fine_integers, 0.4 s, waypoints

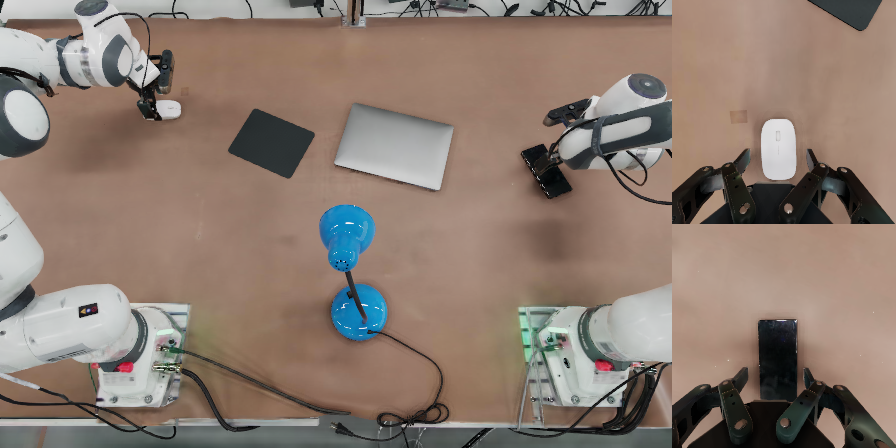R 439 -532 43, 0 1 -100, 34 -94 -1, 84. L 654 572 31, -2 0 -100, -100 -5 2, 85. Camera -48 40 1036, 32 1 -95, 0 -100 -2
43937,-53195,4259,-30871,-5429,-29,8415,65433,57206,3104,22686,-21566,-183,8460

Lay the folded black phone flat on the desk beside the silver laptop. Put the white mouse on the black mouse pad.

44771,-52951,1668,-30921,-5459,1,8413,65572,57446,1879,22951,-21462,-154,8460
